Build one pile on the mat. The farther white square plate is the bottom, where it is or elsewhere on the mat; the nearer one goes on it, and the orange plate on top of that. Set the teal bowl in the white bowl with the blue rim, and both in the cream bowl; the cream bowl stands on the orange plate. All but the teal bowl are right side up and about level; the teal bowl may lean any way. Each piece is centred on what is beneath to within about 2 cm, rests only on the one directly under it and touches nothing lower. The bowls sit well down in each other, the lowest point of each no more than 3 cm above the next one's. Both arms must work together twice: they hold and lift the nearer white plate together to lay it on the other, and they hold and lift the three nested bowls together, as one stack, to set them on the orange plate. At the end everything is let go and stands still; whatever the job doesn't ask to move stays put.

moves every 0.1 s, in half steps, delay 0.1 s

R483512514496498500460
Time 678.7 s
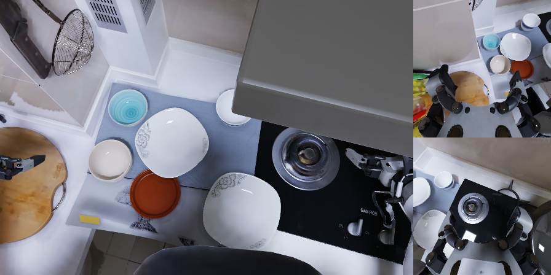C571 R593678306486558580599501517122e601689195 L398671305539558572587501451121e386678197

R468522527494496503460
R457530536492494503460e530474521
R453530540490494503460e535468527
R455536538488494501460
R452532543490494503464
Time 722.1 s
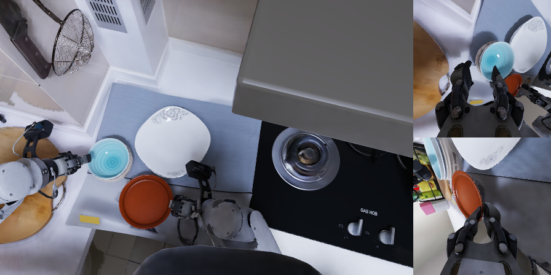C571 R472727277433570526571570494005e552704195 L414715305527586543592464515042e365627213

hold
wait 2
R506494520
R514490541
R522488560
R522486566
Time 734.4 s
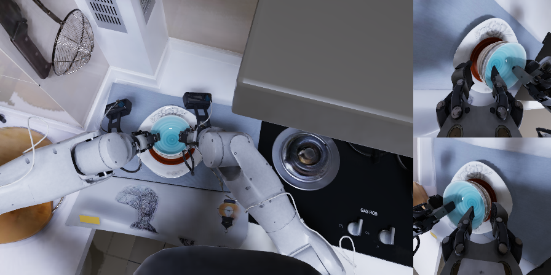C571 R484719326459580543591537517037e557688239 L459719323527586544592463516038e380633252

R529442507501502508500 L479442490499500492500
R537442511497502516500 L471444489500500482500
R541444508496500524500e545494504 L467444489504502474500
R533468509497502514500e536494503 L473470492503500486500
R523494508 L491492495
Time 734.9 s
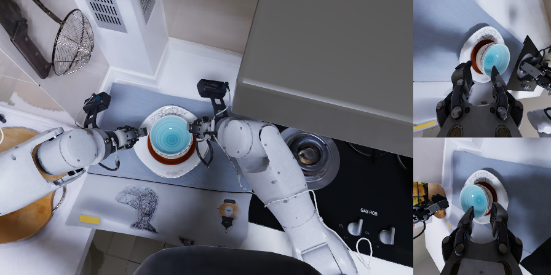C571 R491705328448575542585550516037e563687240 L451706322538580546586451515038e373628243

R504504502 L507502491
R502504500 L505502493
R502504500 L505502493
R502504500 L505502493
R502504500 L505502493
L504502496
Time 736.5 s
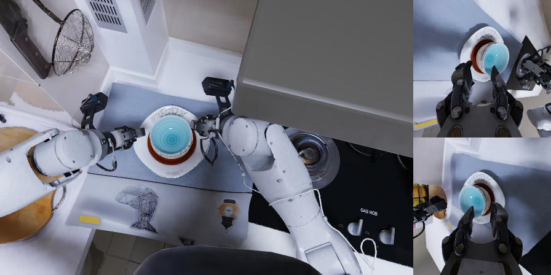C571 R492706328449575542586549516037e564686240 L452706321538581545586451515038e373628241

hold
hold
hold
hold
hold
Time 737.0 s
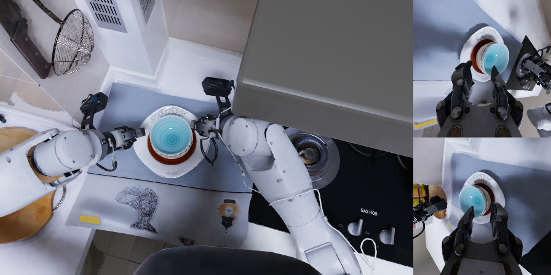C571 R492706328449575542586549516037e564686240 L452706321538581545586451515038e373628242

done
